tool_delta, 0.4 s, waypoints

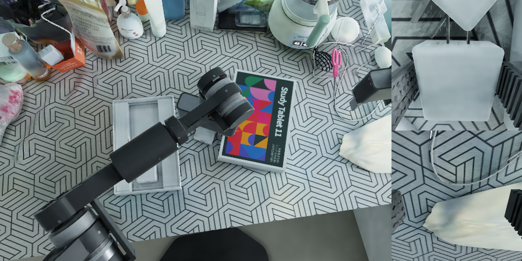R 432 736 313, 1 100 0, 99 -1 15, 80. L 30 818 271, 0 100 0, 94 0 -34, 60. Camera 840, 0 95 31, 100 0 0

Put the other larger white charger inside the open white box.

R500500500 L500500502500500501449
